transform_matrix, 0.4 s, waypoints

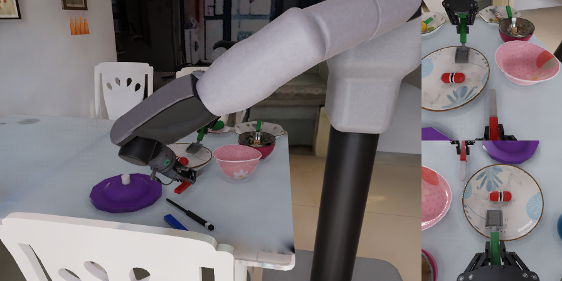R 440 -51 82, 15 55 -82, 97 -26 0, 16. L 423 210 35, -17 -70 -69, -97 23 1, 15. Camera 218 936 431, 18 -92 -36, -98 -19 0
right matrix: 0.214 0.965 0.150 0.440 0.796 -0.261 0.546 -0.051 0.567 0.002 -0.824 0.082; gripper: 0.016
left matrix: -0.157 -0.972 -0.172 0.423 -0.675 0.233 -0.700 0.210 0.721 0.006 -0.693 0.035; gripper: 0.015

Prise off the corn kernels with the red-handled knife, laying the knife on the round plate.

right matrix: 0.214 0.965 0.149 0.439 0.796 -0.261 0.546 -0.051 0.566 0.001 -0.824 0.083; gripper: 0.000
left matrix: -0.359 -0.929 -0.087 0.431 -0.674 0.322 -0.665 0.200 0.646 -0.180 -0.742 0.082; gripper: 0.000
